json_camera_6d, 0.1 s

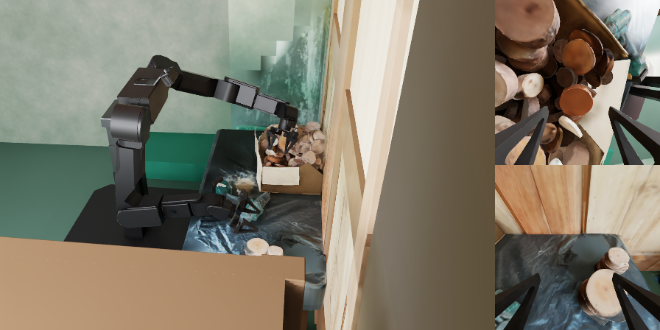R 32 205 1754, 92 37 15, -9 56 -82, 99. L 137 -70 2112, -27 95 14, -85 -18 -49, 85. Camera 1284, 0 -83 -56
{"right": {"position": [0.032, 0.205, 1.754], "rotation": [0.391, -0.741, -0.547, -0.093, 0.559, -0.824], "gripper": 0.099}, "left": {"position": [0.137, -0.070, 2.112], "rotation": [0.441, 0.252, -0.861, -0.854, -0.175, -0.489], "gripper": 0.085}}

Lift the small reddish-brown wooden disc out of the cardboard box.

{"right": {"position": [0.032, 0.205, 1.757], "rotation": [0.391, -0.741, -0.547, -0.093, 0.559, -0.824], "gripper": 0.099}, "left": {"position": [0.129, -0.051, 2.125], "rotation": [0.451, 0.253, -0.856, -0.844, -0.192, -0.501], "gripper": 0.085}}
